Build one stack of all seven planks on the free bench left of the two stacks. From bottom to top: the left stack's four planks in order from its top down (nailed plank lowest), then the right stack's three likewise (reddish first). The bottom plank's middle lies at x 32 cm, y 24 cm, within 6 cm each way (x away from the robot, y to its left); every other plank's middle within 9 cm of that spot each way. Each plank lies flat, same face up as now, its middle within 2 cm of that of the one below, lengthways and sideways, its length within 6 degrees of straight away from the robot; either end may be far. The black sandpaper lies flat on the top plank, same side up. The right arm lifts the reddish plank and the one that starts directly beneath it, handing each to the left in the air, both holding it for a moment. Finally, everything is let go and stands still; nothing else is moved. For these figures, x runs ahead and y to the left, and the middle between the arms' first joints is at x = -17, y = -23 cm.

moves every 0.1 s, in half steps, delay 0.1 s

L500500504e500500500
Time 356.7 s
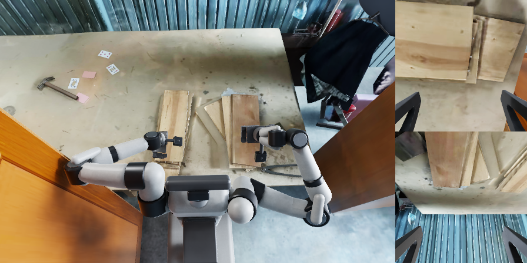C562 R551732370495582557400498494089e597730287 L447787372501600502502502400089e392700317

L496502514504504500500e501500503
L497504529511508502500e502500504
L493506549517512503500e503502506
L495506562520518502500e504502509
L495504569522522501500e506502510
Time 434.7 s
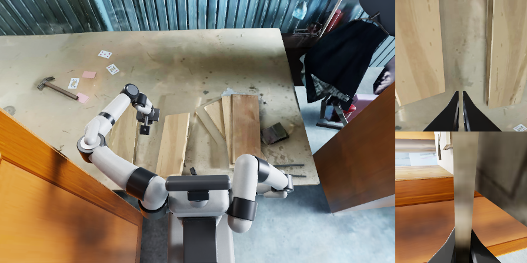C562 R459812331404527510527596498010e578753320 L431766399488599502401488506004e406687332

R455448562504488498491
R436446572503486499491
R428448574504484500491
R430454570503482499491
R424458560503484499491
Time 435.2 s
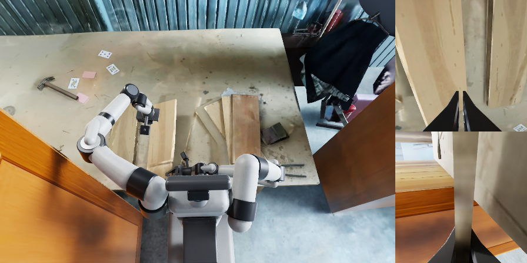C562 R448803349405532499532595502010e569753332 L431766399488599502401488506004e406687332

R417458556503486502491
R406458543502488504491
R403464537502492501491
R394468524501494503491e404494546
R388470519501494505491e397488542
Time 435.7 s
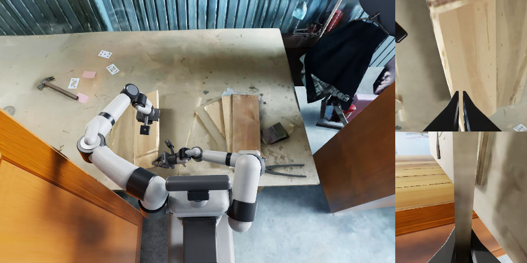C562 R428801361407535493535594504010e549755343 L431766399488599502401488506004e406687332

R383470516503496506491
R380466516502498508491
R389470512499498509491
R401478508500496507491
R432494498499496506491e430480506
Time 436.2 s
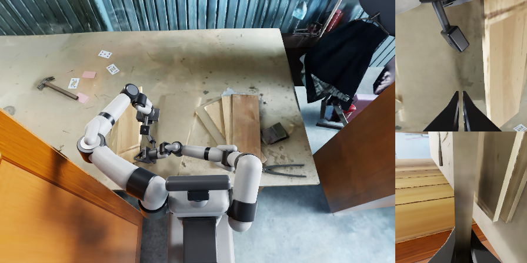C562 R404802367407535493535594505010e527754348 L431766399488599502401488506004e406687332

R456502496499496506491e452482503
R478508494
R487506499
R487492495499498506491
R483480493499498506491
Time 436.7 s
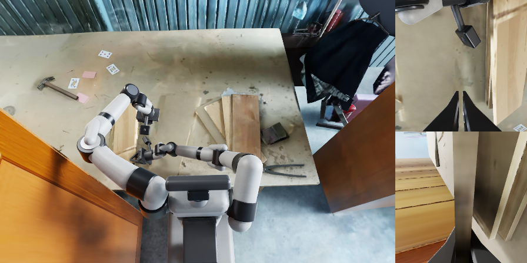C562 R401807367406534492534594504010e519752348 L431766399488599502401488506004e406687332

R485480494
R487480495
R487480495
R487480495
R490482494
R493488496
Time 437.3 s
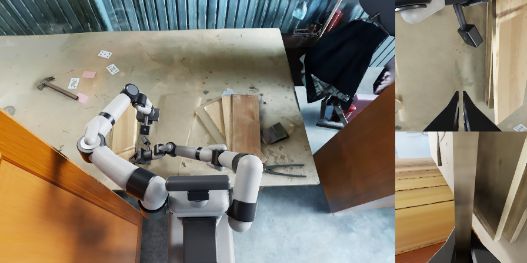C562 R399806366406533492533594504010e518752348 L431766399488599502401488506004e406687332

R497492498
hold
hold
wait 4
R497508501
R495516501
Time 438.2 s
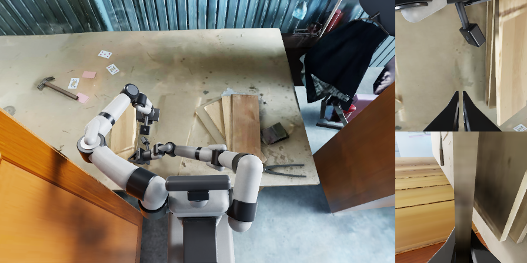C562 R399805366406532491532595504010e517752348 L431766399488599502401488506004e406687332

R497522501
R500524500
R501518498497500498514
R500510500
R501506498
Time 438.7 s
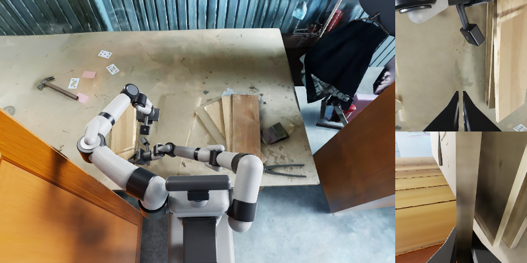C562 R397807366405531491531595504021e515752347 L431766399488599502401488506004e406687332

R505512499499500497490
R511520502499500495489
R511520502499500495494
R507514500
R503506499
